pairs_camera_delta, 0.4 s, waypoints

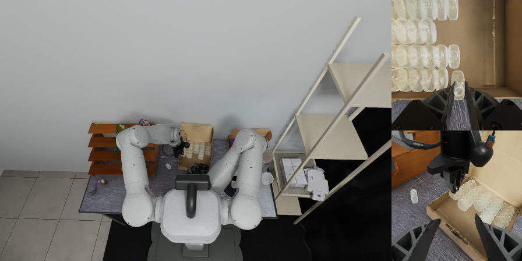R -22 212 1223, -32 -30 90, 83 -56 10, 51. L -88 153 1384, 21 52 83, -16 85 -50, 15. Camera 1308, -2 -54 -84

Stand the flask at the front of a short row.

R: position x=+0 y=+0 z=+0 rotation rx=+0.1 ry=+0.0 rz=-0.1 grip=+1 | L: position x=+2 y=+5 z=+9 rotation rx=-0.1 ry=+0.0 rz=+0.1 grip=-15
